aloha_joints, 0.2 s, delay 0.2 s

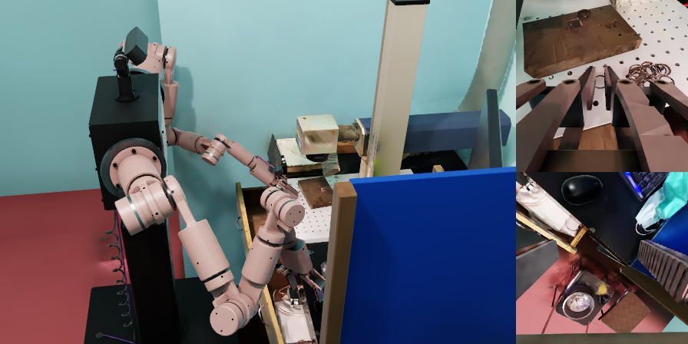R joints -73 53 121 -129 55 136 -16, 386 -447 154, 30 -2 -96, 62 -76 21, 81. L joints -82 -108 136 -103 47 65 -44, 472 164 19, 74 -19 -64, -25 -97 -1, 10. Camera 108 -1491 1272, 12 82 -56, 99 -14 0
[-1.439, -1.886, 2.380, -1.802, 0.821, 1.135, -0.769, 0.13, -1.272, 0.932, 2.109, -2.260, 0.961, 2.382, -0.283, 1.00]

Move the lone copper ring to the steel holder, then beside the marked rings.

[-1.450, -1.887, 2.401, -1.877, 0.803, 1.195, -0.724, 0.05, -1.272, 0.932, 2.109, -2.260, 0.961, 2.382, -0.283, 1.00]
